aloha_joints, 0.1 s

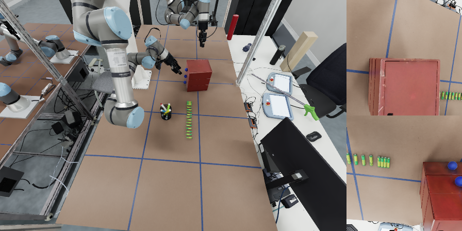R joints 22 -75 134 -90 68 -116, 422 -202 284, 63 10 -77, -15 99 0, 60. L joints -53 -144 -90 -99 -135 -76, 589 35 351, 6 -42 -91, 14 -89 42, 61. Camera 431 -1133 1009, -4 58 -82, 100 6 0
[-0.934, -2.506, -1.567, -1.729, -2.354, -1.332, 0.69, 0.376, -1.316, 2.340, -1.573, 1.183, -2.018, 0.69]

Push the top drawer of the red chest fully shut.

done
